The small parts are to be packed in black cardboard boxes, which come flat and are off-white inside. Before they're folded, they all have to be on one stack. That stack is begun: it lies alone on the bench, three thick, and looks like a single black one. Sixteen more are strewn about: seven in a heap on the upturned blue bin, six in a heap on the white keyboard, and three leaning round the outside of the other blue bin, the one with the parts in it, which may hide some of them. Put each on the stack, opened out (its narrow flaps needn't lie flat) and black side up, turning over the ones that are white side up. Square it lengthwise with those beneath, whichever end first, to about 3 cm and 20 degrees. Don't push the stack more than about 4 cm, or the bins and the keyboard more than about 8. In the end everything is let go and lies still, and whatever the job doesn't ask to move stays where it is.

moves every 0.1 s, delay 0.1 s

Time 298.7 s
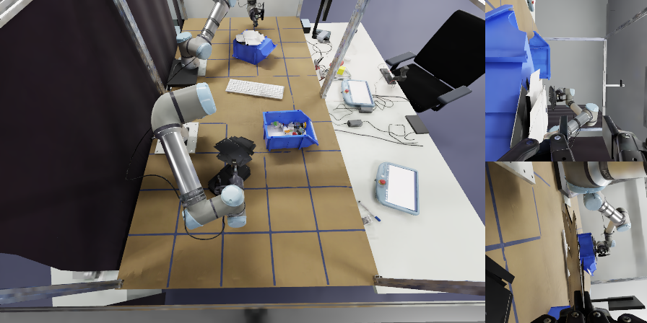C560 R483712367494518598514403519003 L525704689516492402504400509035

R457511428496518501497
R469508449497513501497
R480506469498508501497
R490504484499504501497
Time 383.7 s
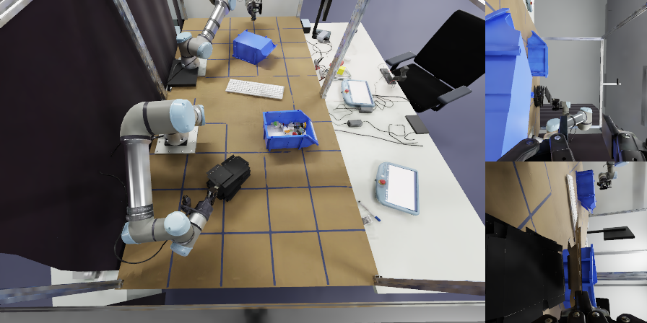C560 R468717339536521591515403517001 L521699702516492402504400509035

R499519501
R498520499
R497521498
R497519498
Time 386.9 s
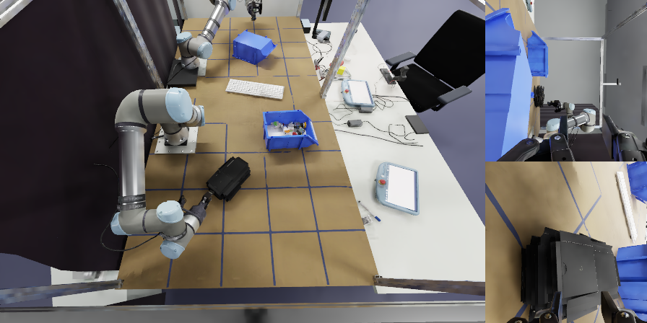C560 R458723328527552581538417541040 L521699702516492402504400509035

R496475496500500500523
R496474497499500500516
R496474497
R496474497
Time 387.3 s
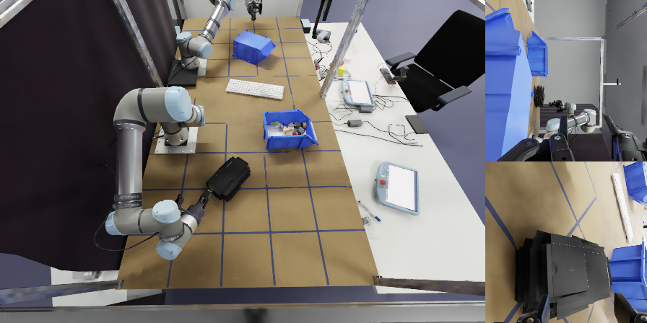C560 R457717328527552581538417541063 L521699702516492402504400509035

R497479497
R497479497500500500524
R497479497500500500524
R497477497500500500524
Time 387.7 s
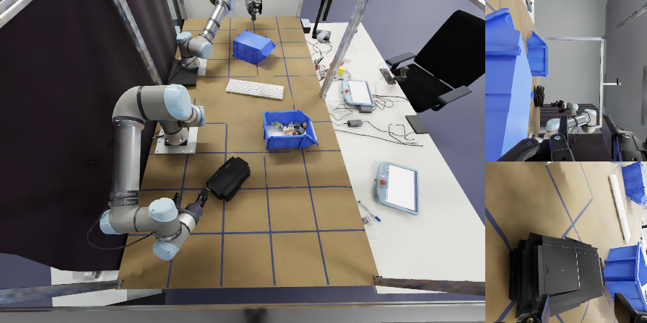C560 R457712327527552581538417541063 L521699702516492402504400509035

R496475497500500500524
R496474497499500500516
R496474497
R496474498
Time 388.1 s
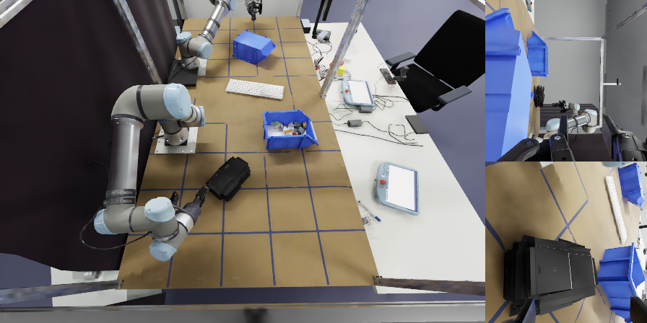C560 R456707326527552581538417540087 L521699702516492402504400509035

R497479498
R498485499
R498490499
R498494499
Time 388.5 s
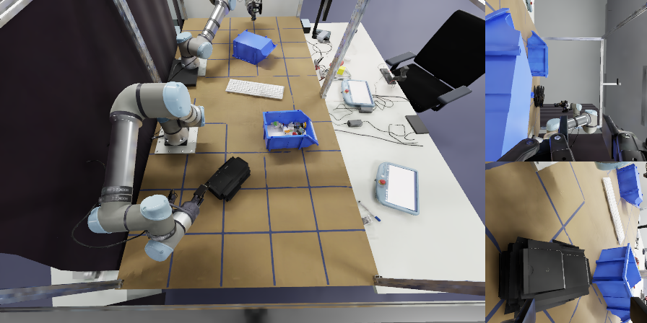C560 R456702326527552581538417541087 L521699702516492402504400509035

R498497500
R498498500
R499498500
hold
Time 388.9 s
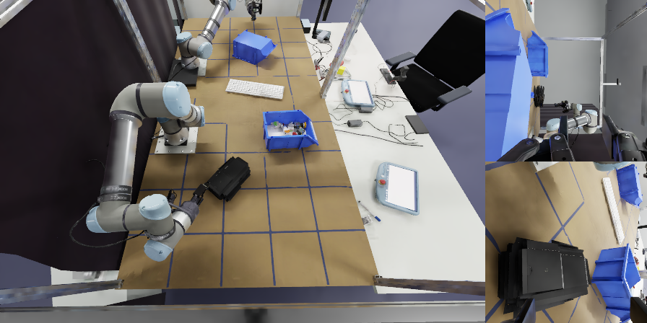C560 R455701326527552581538417541087 L521699702516492402504400509035

hold
hold
hold
hold
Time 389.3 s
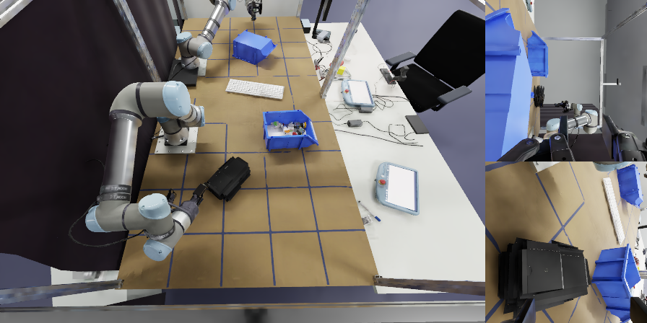C560 R455701326527553580538417541087 L521699702516492402504400509035

hold
hold
hold
hold
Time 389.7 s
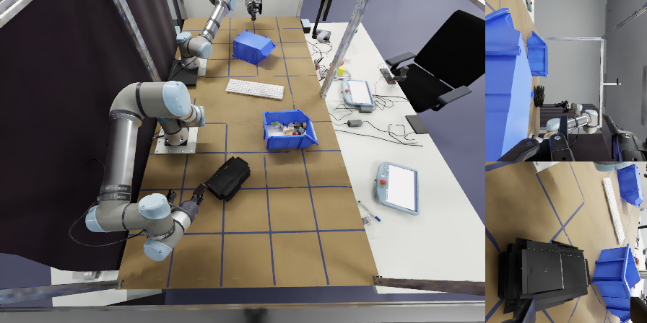C560 R455701326527553580538417541087 L521699702516492402504400509035

hold
hold
hold
hold
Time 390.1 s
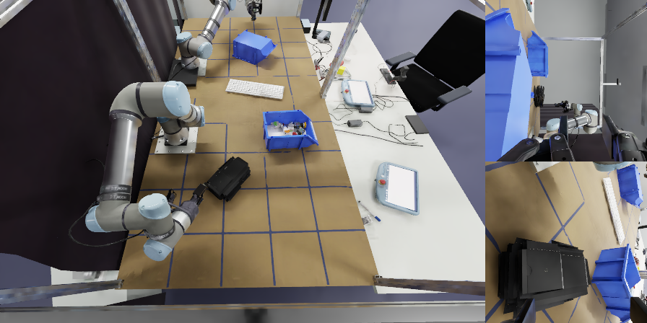C560 R455701326527553580538417541087 L521699702516492402504400509035

done
